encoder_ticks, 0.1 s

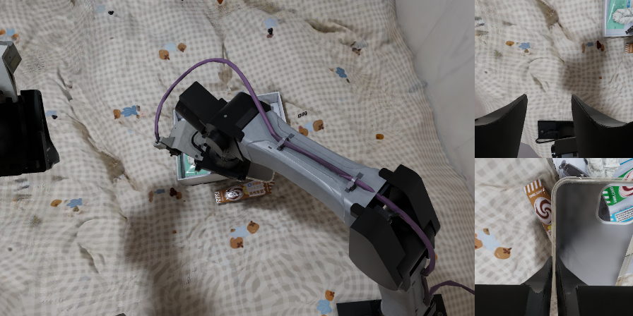R joints 43 120 102 -63 -5 -27, 303 23 110, 7 18 -98, 94 -34 0, 3. L joints 12 86 113 -88 6 11, 278 305 341, 49 0 -87, -1 -100 -1, 47. Camera 67 27 810, 36 -2 -93, -9 -100 -2
2540,3409,3211,1336,1992,1746,3,2181,3029,3333,1050,2112,2170,47

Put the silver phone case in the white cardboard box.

2502,3495,3369,1297,2040,1965,0,2181,3029,3333,1050,2112,2170,46
